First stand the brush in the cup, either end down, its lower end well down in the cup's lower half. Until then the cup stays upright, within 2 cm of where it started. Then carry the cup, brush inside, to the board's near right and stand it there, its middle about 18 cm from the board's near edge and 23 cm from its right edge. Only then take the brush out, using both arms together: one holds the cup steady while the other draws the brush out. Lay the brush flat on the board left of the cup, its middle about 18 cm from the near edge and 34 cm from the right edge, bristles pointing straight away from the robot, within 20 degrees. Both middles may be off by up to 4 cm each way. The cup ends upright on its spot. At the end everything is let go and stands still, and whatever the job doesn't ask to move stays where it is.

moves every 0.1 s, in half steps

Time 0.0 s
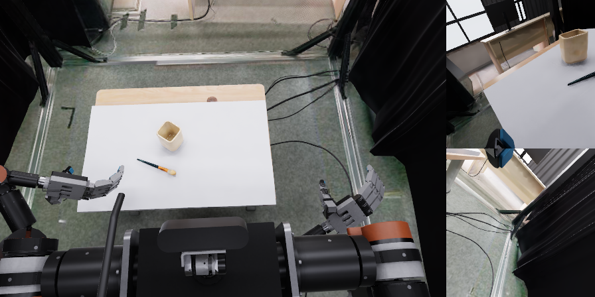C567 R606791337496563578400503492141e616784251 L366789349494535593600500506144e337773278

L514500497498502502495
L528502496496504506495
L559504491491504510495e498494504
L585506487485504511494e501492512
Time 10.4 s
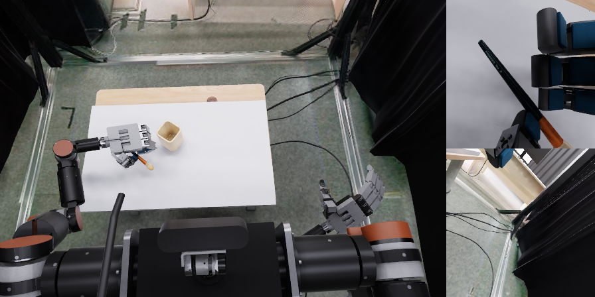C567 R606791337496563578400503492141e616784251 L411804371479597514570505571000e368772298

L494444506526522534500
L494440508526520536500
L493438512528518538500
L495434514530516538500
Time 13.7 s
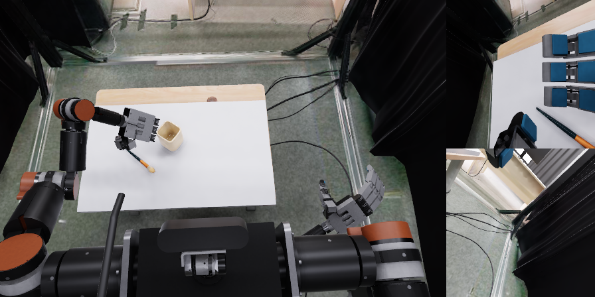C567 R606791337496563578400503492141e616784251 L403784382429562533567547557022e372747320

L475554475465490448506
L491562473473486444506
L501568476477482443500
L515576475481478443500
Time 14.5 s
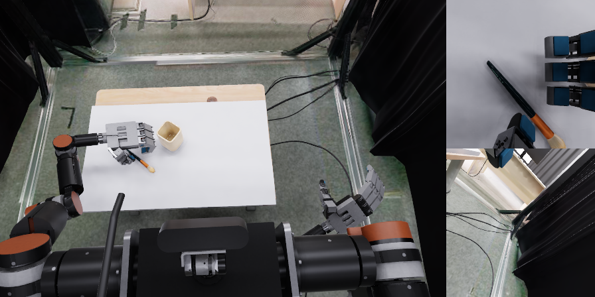C567 R606791337496563578400503492141e616784251 L409812373490599501571507570029e369765308

L517530489495488486500
L508514494498496492500
L502504498
hold
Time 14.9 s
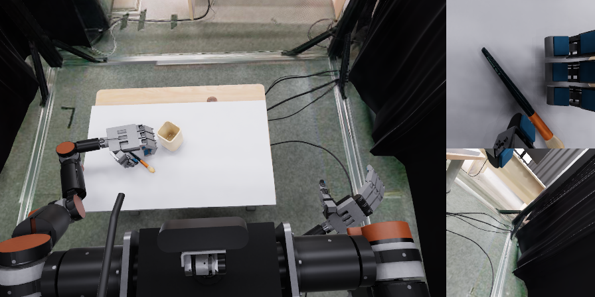C567 R606791337496563578400503492141e616784251 L410815372495600499569504573029e370767306

hold
hold
L500506500500498500500
L500514498
L500516496500498500492
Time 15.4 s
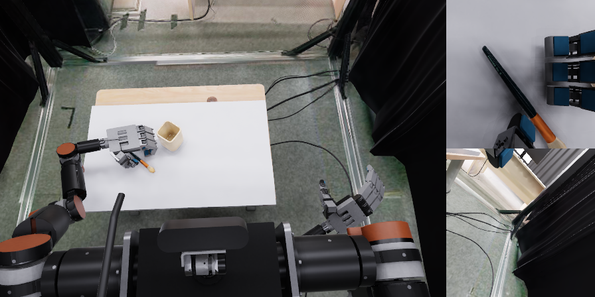C567 R606791337496563578400503492141e616784251 L410817372495600499568504573027e370768305

L500514498500498500492
L500512500500500500491
L500510500498500500494
L500506500
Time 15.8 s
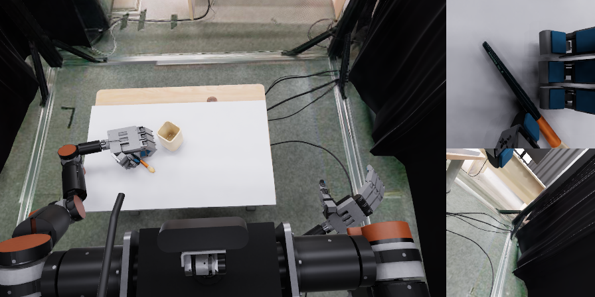C567 R606791337496563578400503492141e616784251 L410819372495600499568504574012e370767305

L500506500
L500504500
L500502500
hold
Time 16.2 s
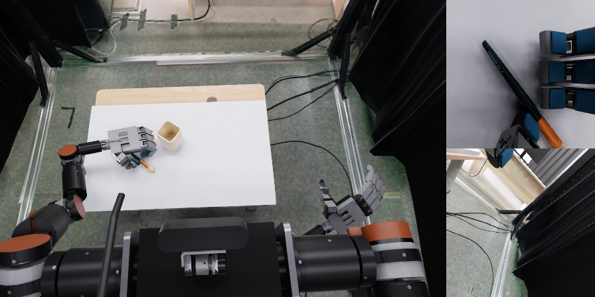C567 R606791337496563578400503492141e616784251 L411820372495600499568504574012e370767306

hold
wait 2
L498502500502500500487
L498502500502500500487
hold
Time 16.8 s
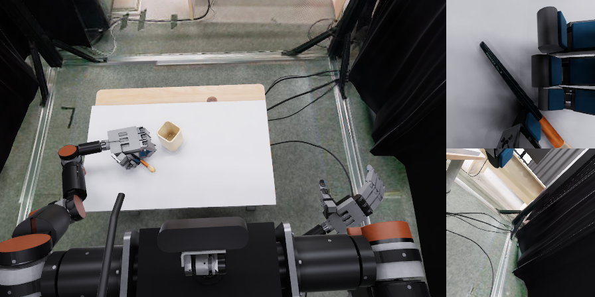C567 R606791337496563578400503492141e616784251 L410820372495600499568504574000e370767305

hold
hold
hold
hold
L500492500
